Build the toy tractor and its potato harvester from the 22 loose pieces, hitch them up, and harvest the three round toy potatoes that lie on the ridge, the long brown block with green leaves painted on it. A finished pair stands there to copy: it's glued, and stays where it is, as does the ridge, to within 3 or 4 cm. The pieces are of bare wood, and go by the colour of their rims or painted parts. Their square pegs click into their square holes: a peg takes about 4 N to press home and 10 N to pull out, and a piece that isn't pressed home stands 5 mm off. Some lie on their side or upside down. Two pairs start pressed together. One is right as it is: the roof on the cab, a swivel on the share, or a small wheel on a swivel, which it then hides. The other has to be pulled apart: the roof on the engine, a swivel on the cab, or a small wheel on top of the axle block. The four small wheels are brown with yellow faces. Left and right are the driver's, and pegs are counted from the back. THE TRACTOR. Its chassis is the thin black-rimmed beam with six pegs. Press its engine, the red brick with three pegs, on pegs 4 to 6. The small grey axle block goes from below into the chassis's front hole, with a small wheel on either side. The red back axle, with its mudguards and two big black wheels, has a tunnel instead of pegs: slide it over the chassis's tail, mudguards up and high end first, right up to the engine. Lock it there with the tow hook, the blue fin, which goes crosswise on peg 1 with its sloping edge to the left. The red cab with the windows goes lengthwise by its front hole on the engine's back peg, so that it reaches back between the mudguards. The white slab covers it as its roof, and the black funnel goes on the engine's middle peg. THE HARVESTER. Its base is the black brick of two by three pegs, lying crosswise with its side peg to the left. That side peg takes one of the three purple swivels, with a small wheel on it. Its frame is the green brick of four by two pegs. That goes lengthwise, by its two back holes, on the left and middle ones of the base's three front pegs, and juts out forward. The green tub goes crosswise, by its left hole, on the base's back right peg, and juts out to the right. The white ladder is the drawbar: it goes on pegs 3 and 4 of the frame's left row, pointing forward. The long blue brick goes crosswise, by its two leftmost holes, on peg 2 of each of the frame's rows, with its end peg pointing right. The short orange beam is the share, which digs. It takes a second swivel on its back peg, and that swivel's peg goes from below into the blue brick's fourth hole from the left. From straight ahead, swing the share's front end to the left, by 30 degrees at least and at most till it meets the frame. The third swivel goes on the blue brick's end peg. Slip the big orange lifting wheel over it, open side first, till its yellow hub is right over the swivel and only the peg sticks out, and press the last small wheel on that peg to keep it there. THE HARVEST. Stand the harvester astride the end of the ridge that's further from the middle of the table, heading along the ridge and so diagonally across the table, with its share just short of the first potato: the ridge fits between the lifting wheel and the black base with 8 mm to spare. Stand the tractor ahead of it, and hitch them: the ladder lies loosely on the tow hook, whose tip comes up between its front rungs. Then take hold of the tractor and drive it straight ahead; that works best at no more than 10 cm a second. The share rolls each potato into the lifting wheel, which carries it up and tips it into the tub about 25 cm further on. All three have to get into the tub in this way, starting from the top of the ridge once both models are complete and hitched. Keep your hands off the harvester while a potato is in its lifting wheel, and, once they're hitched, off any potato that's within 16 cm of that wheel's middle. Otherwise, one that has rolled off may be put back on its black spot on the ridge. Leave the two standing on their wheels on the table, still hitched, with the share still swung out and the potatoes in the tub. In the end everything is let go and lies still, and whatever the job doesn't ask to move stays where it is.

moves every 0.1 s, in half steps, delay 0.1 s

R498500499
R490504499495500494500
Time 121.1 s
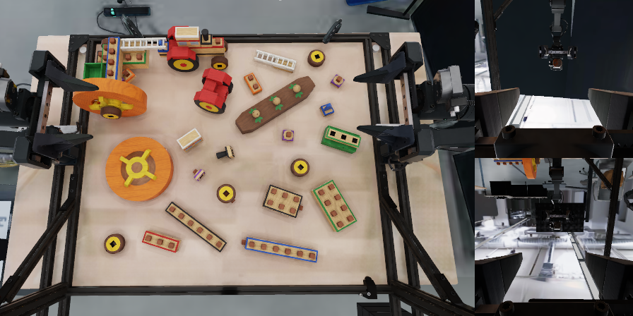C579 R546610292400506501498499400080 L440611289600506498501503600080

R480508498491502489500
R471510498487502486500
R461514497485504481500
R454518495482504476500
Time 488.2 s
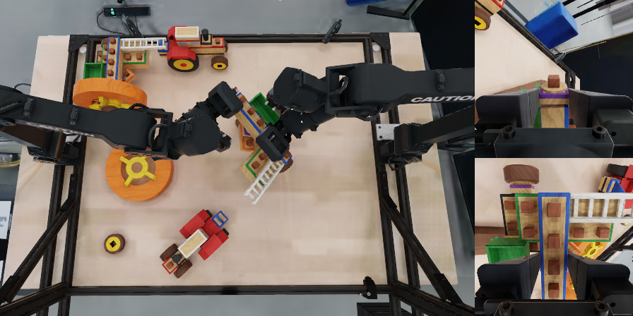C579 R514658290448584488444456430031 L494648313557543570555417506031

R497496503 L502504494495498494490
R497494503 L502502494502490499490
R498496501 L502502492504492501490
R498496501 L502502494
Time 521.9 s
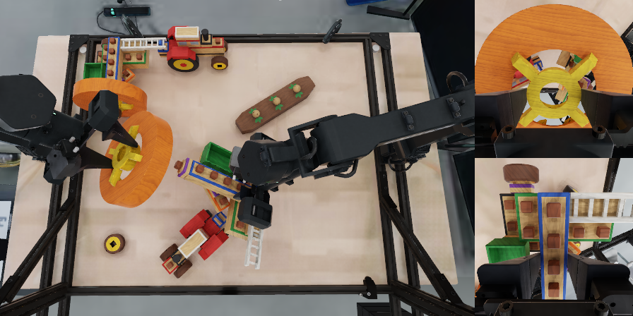C579 R498652259446581477484463408032 L447629274563575481572453551060

L529506494486492492490
L529504494486492492490
L523504494488496492490
L524506497488494492490
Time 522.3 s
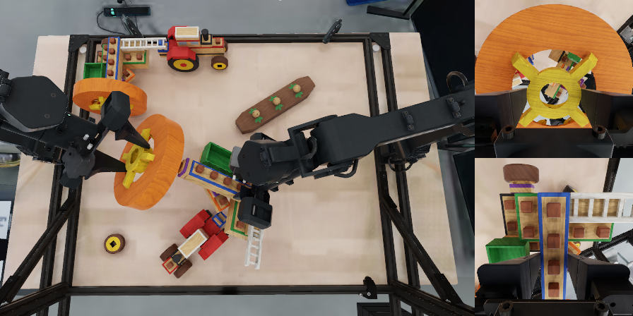C579 R498652259446581477484463408032 L453630273568570478566454559060

L526506497486494492490
L524506495486494492490
L520504495487496494490
L520504497489496495490
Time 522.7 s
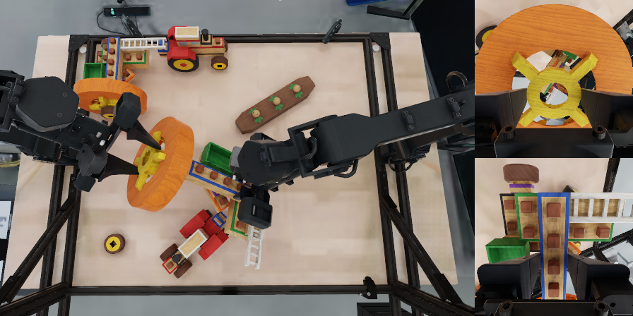C579 R498652259446581477484463408032 L458632272572564475562456565060

L513500498493496496490
L511502497493496496490
L513504498491496495490
L515504498490498493490
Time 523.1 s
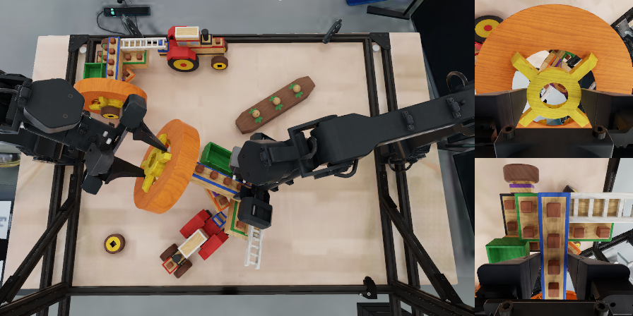C579 R498652259446581477484463408032 L461632271575561473558458570060

L513502498492498493490
L511502499493498496490
L508502500493498496490
L509502498493498496490
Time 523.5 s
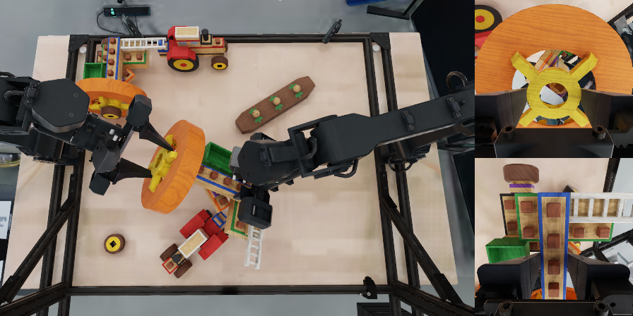C579 R498652259446581477484463408032 L463633271578556472556460573060

L509502498493498496490
L507498498495498496490
L507500498495498496490
L508502500493498496490
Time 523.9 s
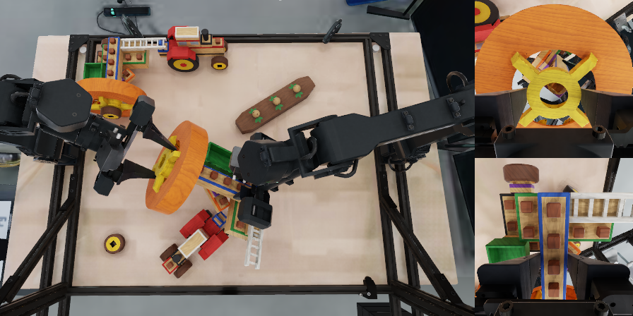C579 R498652259446581477484463408032 L465634271579553470553462575060

L508504500491498495490
L509502498491498495490
L509502498491498495490
L509500498491498495490
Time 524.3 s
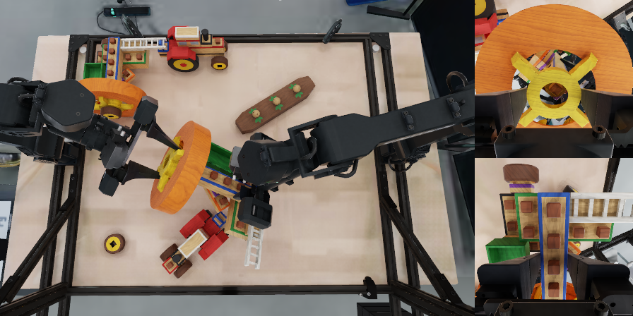C579 R498652259446581477484463408032 L467634271582549469551465578060

L509502498493498496490
L504500499
hold
hold
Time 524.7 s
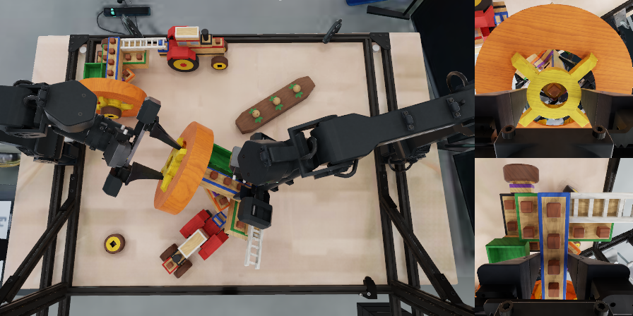C579 R498652259446581477484463408032 L468635271583546468549467580060

hold
L502500499
L507502498499498502490
L507504496497496503490
L507502498
L507502498
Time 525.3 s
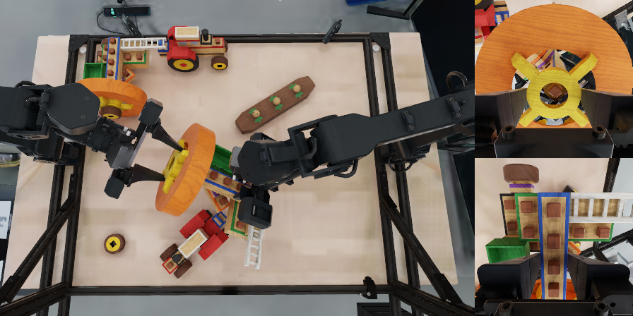C579 R498652259446581477484463408032 L469635270583547469549468581060

L509502498
L509502498
L506502500
L504502499
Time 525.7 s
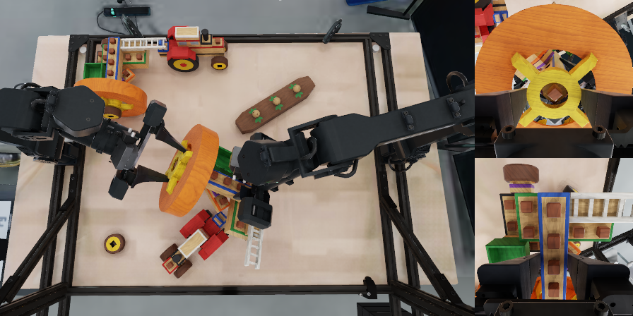C579 R498652259446581477484463408032 L470636270583547469548469582060

hold
hold
hold
hold
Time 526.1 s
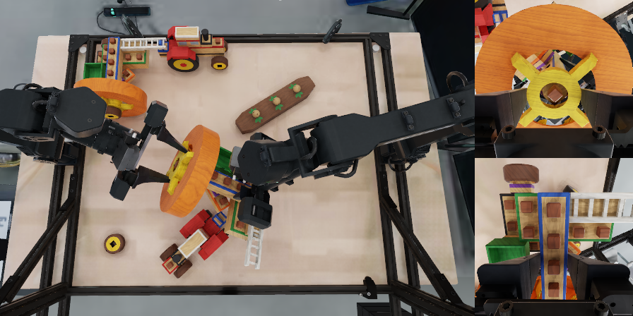C579 R498652259446581477484463408032 L471636270583547469548468582060

L504502501
L507502498
L507504496
L507504498
L507504498
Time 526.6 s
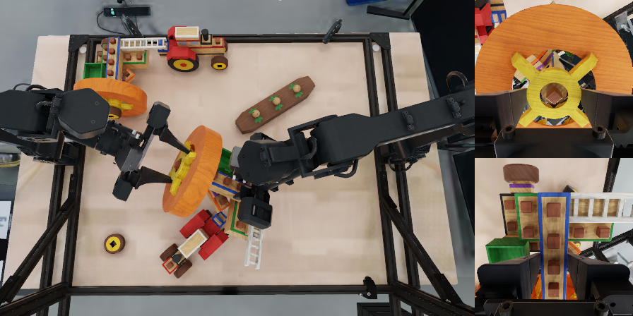C579 R498652259446581477484463408032 L472637269583547469548468582060

L509504496
L507502498
hold
hold
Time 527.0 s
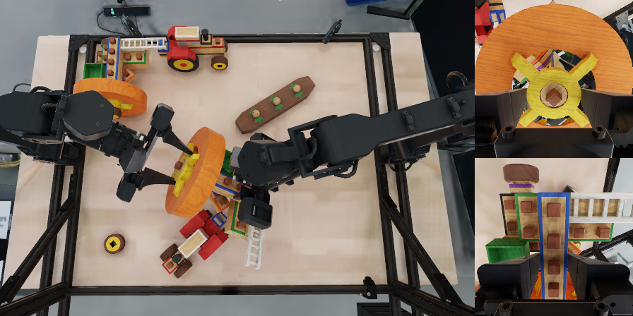C579 R498652259446581477484463408032 L473637269583547469548468582060

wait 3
L500502500
L498502499
L498502499499500502521
L498500499499500502521
L498498499500500500518
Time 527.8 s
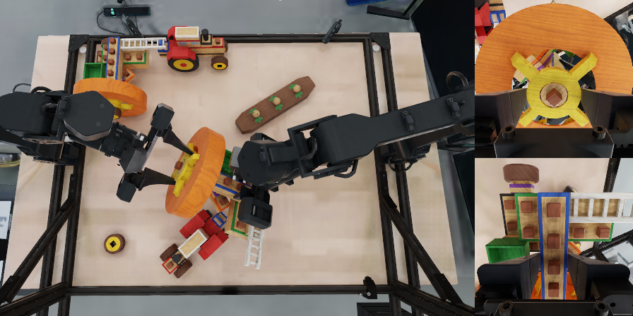C579 R498652259446581477484464408032 L473637269583547469548469582068

hold
hold
hold
hold
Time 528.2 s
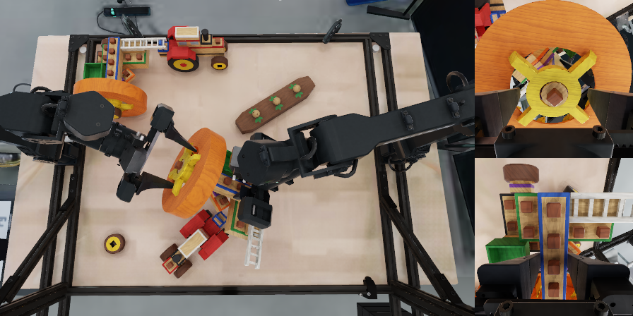C579 R498652260446581477484464408032 L473638269583547469548469582078

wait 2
L475480515
L448464528
L435444545501500502500
L432434555
L424432553
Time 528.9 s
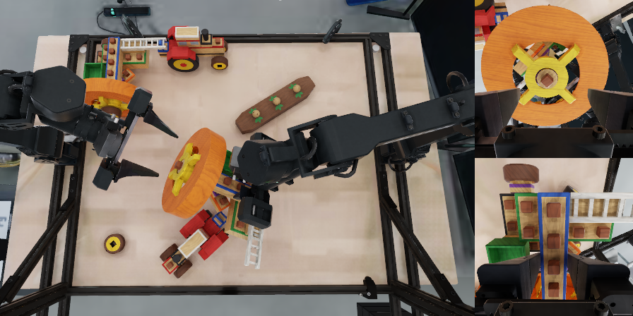C579 R498652259446581477484464408032 L463629276582548470548469582078

L416434544502502501500
L421442529
L423448519
L456472508
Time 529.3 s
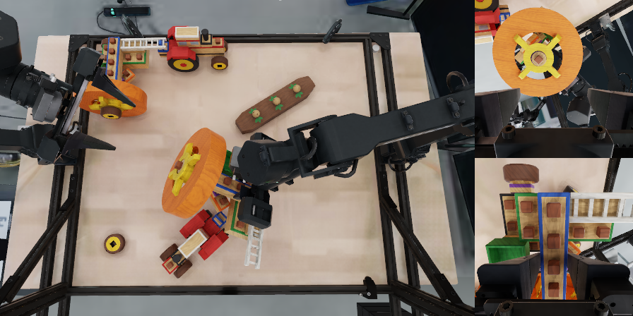C579 R498652259446581477484464408032 L448616284582548470548469582078

L485492502
hold
hold
hold
